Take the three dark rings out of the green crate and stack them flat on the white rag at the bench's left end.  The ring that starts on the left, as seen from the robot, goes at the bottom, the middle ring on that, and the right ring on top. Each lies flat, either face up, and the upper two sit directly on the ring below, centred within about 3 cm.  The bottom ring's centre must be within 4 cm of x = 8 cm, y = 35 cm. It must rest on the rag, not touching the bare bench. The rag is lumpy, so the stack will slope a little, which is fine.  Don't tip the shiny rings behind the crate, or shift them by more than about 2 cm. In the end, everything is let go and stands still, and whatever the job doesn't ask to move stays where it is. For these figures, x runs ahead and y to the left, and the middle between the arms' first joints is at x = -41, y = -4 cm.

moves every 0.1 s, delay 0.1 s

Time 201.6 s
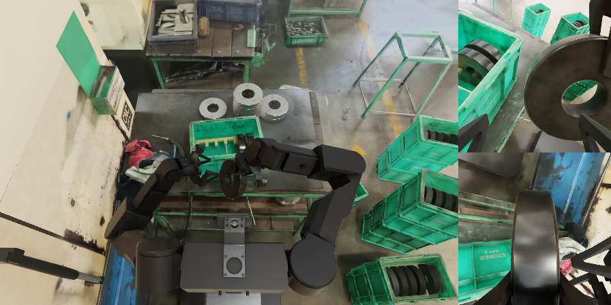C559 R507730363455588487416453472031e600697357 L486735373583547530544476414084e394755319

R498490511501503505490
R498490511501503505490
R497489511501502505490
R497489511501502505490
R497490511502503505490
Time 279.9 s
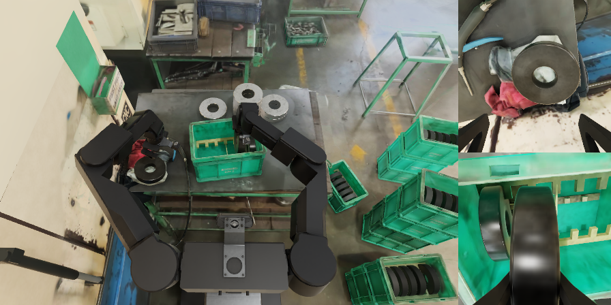C559 R513752423488599504401489494031e572704367 L419761407483598501473496404084e401677352

R494488500503498503490
R494489500503499503490
R494489500503499503490
R494489500503498503490
R494488500503498503490
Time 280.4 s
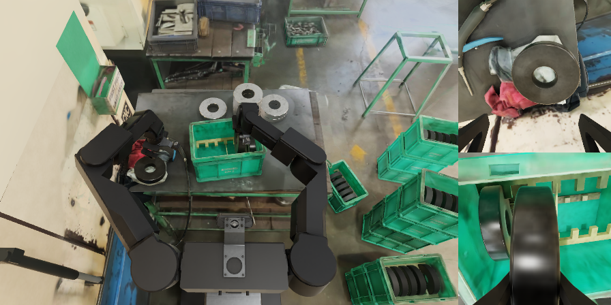C559 R513752423488599505401489494031e572704367 L419761407483598501473496404084e401677352

R494489500503498503490
R493484500503501505490e503500499
R492477500503507508490e505500499
R491473500504507509490e506500499
R490478499504501507490e505500499
R491483498504498505490
R493486499504498504490
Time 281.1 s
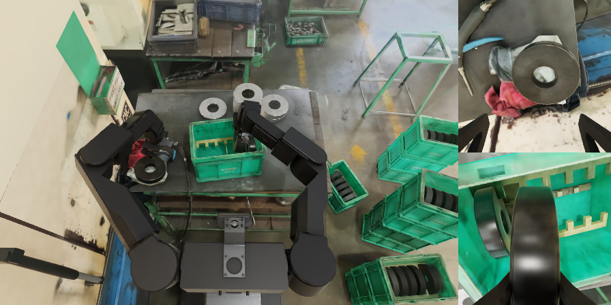C559 R512748423484598507401483504031e573704367 L419761407483598501473496404084e401677352

R494487500504498503490
R495487500503498503490
R494487499503498503490
R495487500503498503490
R495487500503498503490
R495488500503498503490
R495487500503499503490
R495487500503499503490
R495488500503498503490
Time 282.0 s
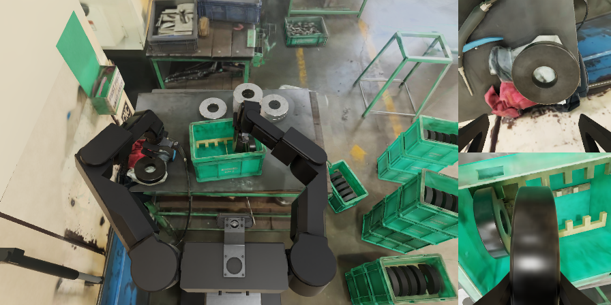C559 R512748423484598507402483504031e573704367 L419761407483598501473496404084e401677352

R494487500503498503490
R495487500503498503490
R494483499504502504490e504500499
R494476498505509507490e505500499
R493473497506509508490e506500499
